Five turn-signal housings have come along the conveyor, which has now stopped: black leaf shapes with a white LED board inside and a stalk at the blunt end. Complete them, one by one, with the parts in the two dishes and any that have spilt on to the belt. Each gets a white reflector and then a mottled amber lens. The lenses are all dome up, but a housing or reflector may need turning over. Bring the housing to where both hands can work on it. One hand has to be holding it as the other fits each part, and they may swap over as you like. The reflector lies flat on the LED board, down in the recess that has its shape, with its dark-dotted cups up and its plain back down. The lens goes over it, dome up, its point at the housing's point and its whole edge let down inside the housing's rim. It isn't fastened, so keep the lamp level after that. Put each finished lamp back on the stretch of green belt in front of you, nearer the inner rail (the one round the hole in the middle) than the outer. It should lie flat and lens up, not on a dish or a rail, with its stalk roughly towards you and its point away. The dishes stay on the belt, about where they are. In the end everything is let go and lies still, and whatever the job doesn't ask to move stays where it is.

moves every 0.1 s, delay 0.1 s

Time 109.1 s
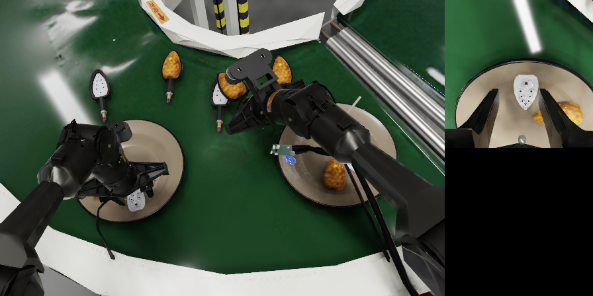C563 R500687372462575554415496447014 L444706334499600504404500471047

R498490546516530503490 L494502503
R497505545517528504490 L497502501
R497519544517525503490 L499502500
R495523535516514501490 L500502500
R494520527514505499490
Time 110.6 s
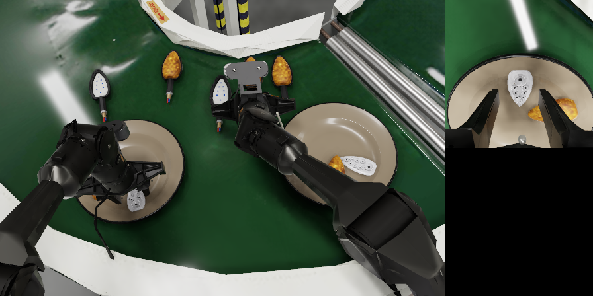C563 R500704388494565576400499493014 L442706335496600505404498471047

R501492503503499498490
R501495501
R501498500
hold
hold
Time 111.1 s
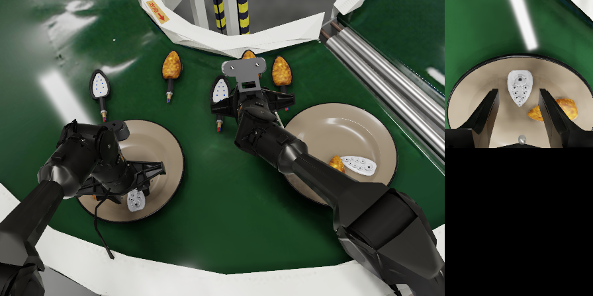C563 R500702389494563577400501491014 L442706335496600505404498471047

hold
R501507500
R501514500
R500520500
R500526500
R500530499
R500532499
R500525499
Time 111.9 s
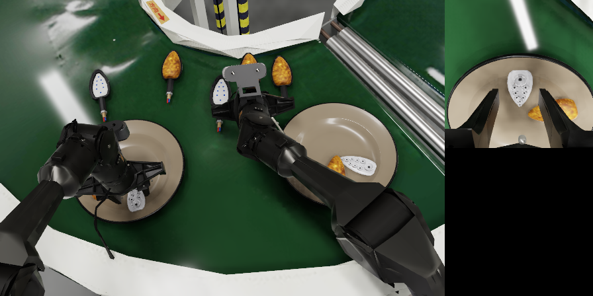C563 R500708389493562578400500491014 L442706335496600505404498471047

R501517498
R502512498498501499517
R502510498498501499517
R502509498498501499513
R503510498
